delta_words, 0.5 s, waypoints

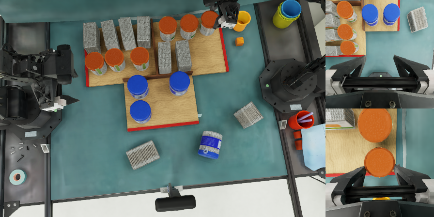R 181 844 523, -32 95 -2, -12 -2 99, 62. L -258 684 211, 40 92 4, 10 -1 -99, 66. Camera 930, -1 98 21, 100 1 0

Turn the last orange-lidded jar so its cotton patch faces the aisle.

R right 3 up 2 near 13 tipnear 1 cw 26 close 24 L right 0 tipaway 0 open 1
